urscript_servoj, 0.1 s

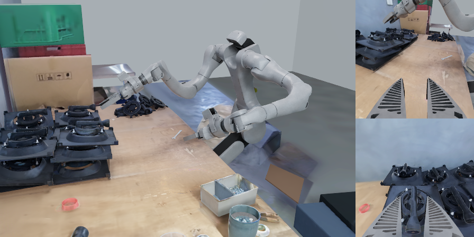R joints -37 4 -16 -104 49 -66 -58, 754 -70 316, 88 0 -48, -6 -99 -10, 60. L joints 118 70 -40 -99 -47 2 -71, 396 296 229, 33 -80 -50, -93 -37 -1, 59. Camera 967 1688 871, -32 -88 -34, -94 34 0
servoj([-0.6400, 0.0649, -0.2733, -1.8077, 0.8625, -1.1470, -1.0128]) # right
rq_move(129) # right
servoj([2.0636, 1.2190, -0.7038, -1.7320, -0.8198, 0.0401, -1.2337]) # left
rq_move(130) # left

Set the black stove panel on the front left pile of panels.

servoj([-0.6563, 0.0946, -0.2502, -1.8419, 0.8410, -1.1896, -1.0145]) # right
rq_move(127) # right
rq_move(127) # left
